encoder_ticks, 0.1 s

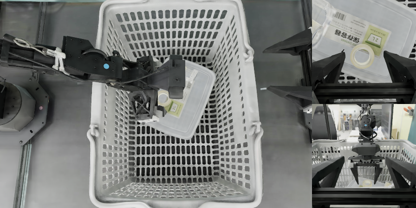R joints -1 -56 69 0 -21 1, -1 -185 322, 0 99 14, 100 1 -1, 63. L joints 1 6 21 0 37 0, 8 26 116, 0 -43 -90, -100 -1 0, 64. Camera -192 5 790, 26 5 -96, 1 -100 -5
2040,1416,2830,2045,1804,2058,63,2061,2115,2292,2051,2474,2053,64

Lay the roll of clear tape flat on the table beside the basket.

2040,1416,2830,2045,1804,2058,63,2064,2127,2295,2050,2474,2056,64
